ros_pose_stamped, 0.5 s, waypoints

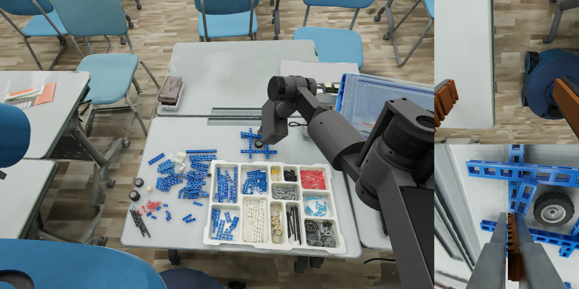R 592 -282 43, 23 30 -93, -97 -1 -24, 0. L 305 434 225, -2 -3 -100, 7 -100 2, 68. Camera 79 -212 749, 54 10 -84, 7 -100 -7
right_pose: {position: {x: 0.5921, y: -0.2823, z: 0.0434}, orientation: {x: -0.711, y: 0.676, z: 0.022, w: 0.190}}
right_gripper: {position: 0.0000}
left_pose: {position: {x: 0.3053, y: 0.4341, z: 0.2245}, orientation: {x: 0.999, y: 0.032, z: -0.010, w: 0.013}}
left_gripper: {position: 0.0680}

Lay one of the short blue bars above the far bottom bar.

right_pose: {position: {x: 0.5917, y: -0.2794, z: 0.0449}, orientation: {x: -0.677, y: 0.713, z: 0.025, w: 0.180}}
right_gripper: {position: 0.0153}
left_pose: {position: {x: 0.3053, y: 0.4339, z: 0.2245}, orientation: {x: 0.999, y: 0.033, z: -0.011, w: 0.013}}
